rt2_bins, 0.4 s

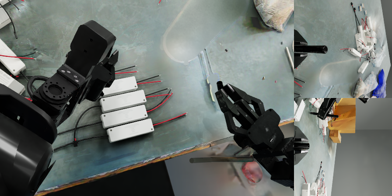R 258 -189 159, 89 45 -3, 45 -90 0, 12. L 391 19 121, 51 -67 -54, -76 -64 7, 12. Camera 188 170 719, 16 -32 -93, -26 -92 28

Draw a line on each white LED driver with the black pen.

0 134 150 124 128 129 128 255 128 123 152 98 165 122 255
